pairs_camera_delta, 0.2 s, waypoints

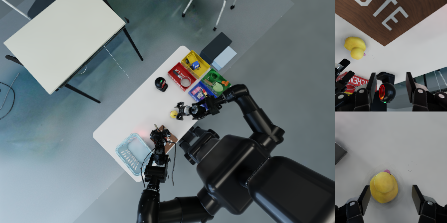R 64 1 962, -50 4 86, 8 -99 9, 68. L -55 124 854, -6 -44 89, -100 7 -3, 47. Camera 1047, 0 -10 -100

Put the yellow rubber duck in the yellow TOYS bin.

R: position x=-4 y=+6 z=+5 rotation rx=+0.1 ry=-0.1 rz=-1.0 grip=+1 | L: position x=+0 y=+0 z=+0 rotation rx=-0.1 ry=+0.0 rz=-0.1 grip=+1
